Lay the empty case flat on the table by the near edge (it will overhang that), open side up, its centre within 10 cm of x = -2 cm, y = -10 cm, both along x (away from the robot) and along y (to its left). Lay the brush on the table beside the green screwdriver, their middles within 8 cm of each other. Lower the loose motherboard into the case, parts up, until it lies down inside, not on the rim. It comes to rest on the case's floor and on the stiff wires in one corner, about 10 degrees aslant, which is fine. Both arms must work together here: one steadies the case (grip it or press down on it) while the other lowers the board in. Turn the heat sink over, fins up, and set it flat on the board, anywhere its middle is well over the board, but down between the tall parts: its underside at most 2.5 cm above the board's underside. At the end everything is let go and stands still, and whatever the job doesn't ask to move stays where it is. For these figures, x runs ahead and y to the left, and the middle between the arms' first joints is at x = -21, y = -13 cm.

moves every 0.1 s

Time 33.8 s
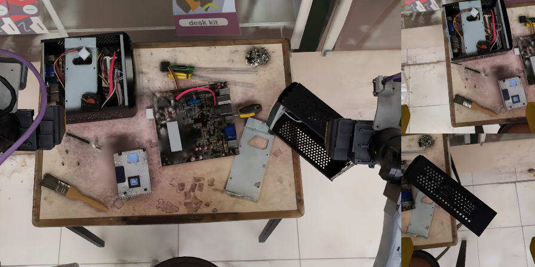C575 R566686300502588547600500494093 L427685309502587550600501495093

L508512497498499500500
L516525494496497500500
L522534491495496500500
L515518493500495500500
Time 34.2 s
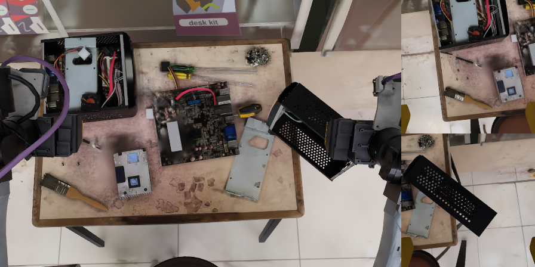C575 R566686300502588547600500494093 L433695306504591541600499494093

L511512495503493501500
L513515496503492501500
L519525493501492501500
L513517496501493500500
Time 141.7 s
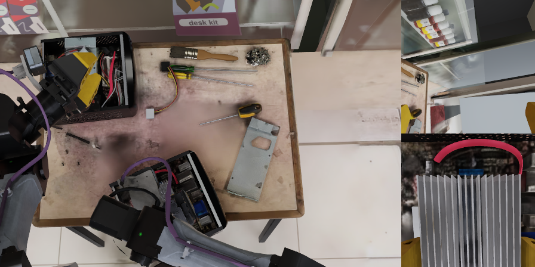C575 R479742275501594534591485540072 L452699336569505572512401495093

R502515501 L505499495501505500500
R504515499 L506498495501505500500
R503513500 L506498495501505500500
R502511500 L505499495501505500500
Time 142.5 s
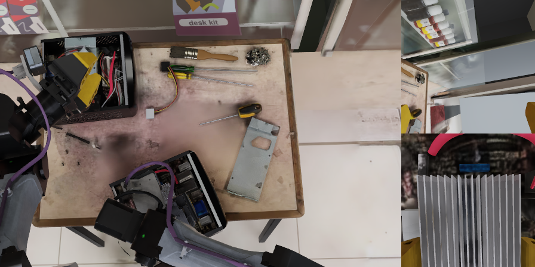C575 R479749275501594534591485540072 L452699336569505572512401495093

R503508500 L505498495501505500500
R503506500 L506498495501505500500
R504506499 L506498495501505500500
R504506499 L505498495501505500500
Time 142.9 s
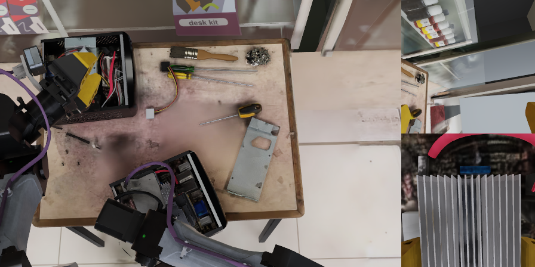C575 R479749276500594535591485540072 L452699336569505572512401495093

R504506499 L505499495501505500500
R504506499 L506499495501505500500
R504506499 L506498495501505500500
R504506498 L505498495501505500500
R505506498 L505499495501505500500
R505506498 L506498495501505500500
R505506498 L506498495501505500500
R505506498 L505499495501505500500
R505506498 L505499495501505500500
R504505498 L505499495501505500500
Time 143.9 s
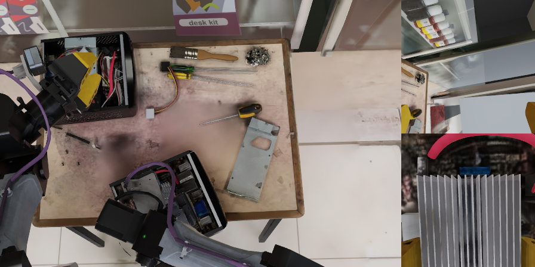C575 R479749276500594535591485539072 L452699336569505572512401495093

R504505498 L506499495501505500500
R504504498 L506499495501505500500
R504504498 L505499495501505500500
R504504498 L504498495501504500500
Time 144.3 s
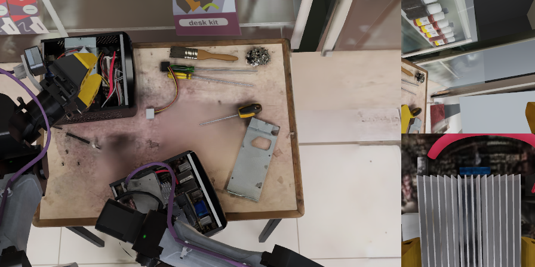C575 R479749276500594535591485539072 L452699336570505571512401495093

R504504498 L504499496501504500500
R504504498 L504499496501504500500
R504504498 L504499496500504500500
R504504498 L504499496501504500500
R504504498 L504499497501503500500
R504504498 L503499497500503500500
R504504498 L503499497500503500500
R504504498498501498514 L503499497501503500500
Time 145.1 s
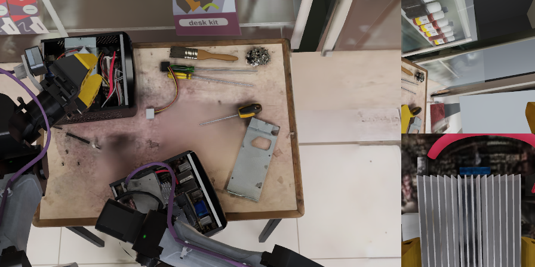C575 R479749276500594535591485539072 L453699336570505571512401495093

R504504498498501498512 L503499497501503500500
R504504498498501498511 L503499497500503500500
R502501498 L503499497500503500500
R502501498 L503499497500503500500
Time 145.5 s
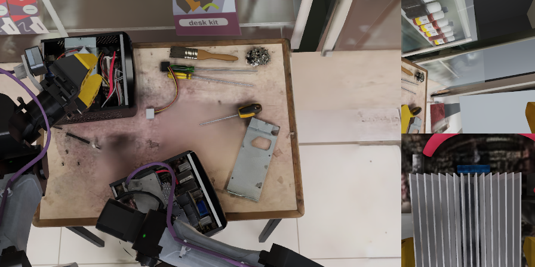C575 R480750276501594535591485539083 L453699336570505571512401494093

R501500498 L503499497500503500500
R498482498 L503499497500503500500
R495463498 L503499497
R496445499 L502499498
R498434500499500502500 L502499498
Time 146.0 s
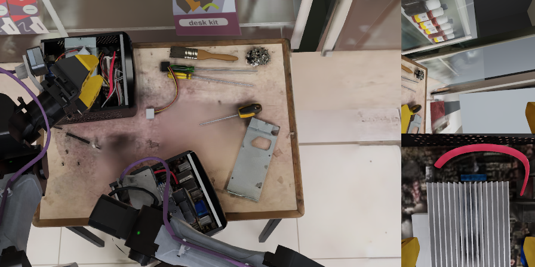C575 R477742277501594535591485539083 L453699335572505570512401494093

R517443500498501502500 L501498499
R535452501497502502500 L501498499
R543460502497501502500 L501498499
R544469502497499502500
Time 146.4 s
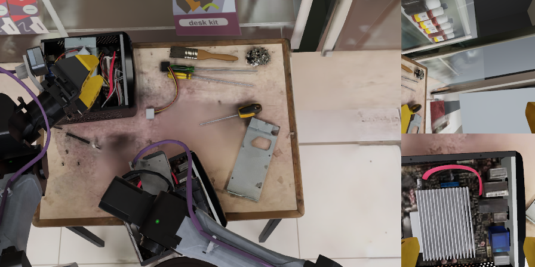C575 R485730280499594534594489533083 L453699335572505569512401495093

R546478499497498502500
R546483499496497502500
R545482500497497503500
R542481501497496504500
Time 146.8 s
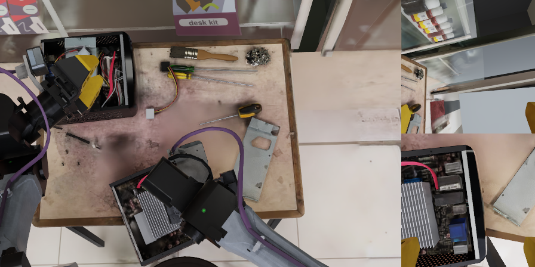C575 R500726283499595532595491528083 L453699335572505569512401494093

R541482501498495504500
R541483501498495504500
R541483500498494504500
R537484499498494504500
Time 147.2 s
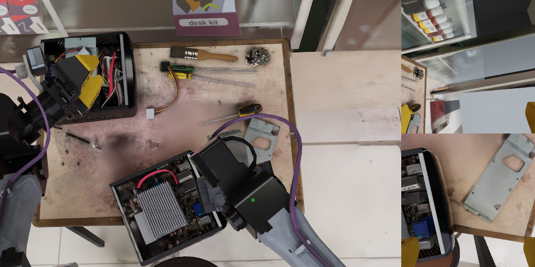C575 R516722287497595531597495524083 L453699335572505569512401494093

R524487496498493503500
R518489494498492503500
R515489494498492504500
R516488495499493504500
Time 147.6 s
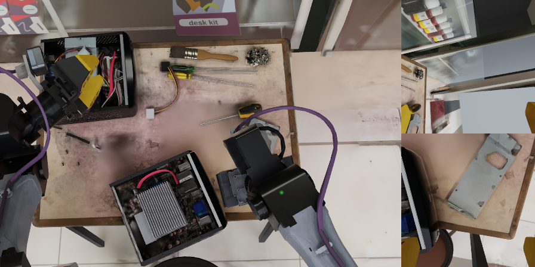C575 R524721289496596528597497524083 L453699335572505569512401494093

R513487495500494504500
R508488495501493504500
R505488495501494504500
R504488495501494504500
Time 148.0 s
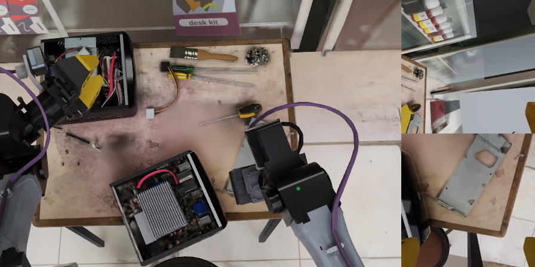C575 R529721289495596527597498524083 L453699335572505569512401494093

R503487495502494503500
R503486496502495503500
R503486496502495504500
R501486496503495504500
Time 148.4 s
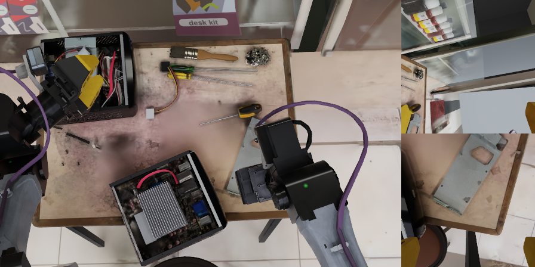C575 R531721289495597525597499524083 L453699335572505569512401494093

R498485496503495504500
R495485496504495503500
R495486496504495503500
R495486497504496503500
R495486497504496503500
R495486496504496503500
R495486496503496503500
R495486496503496503500
R495486497504496503500
R495486497504496503500
R495486497504496503500
R495486497504496503500
R495486497504496503500
R495486497504496503500
R495486497504496503500
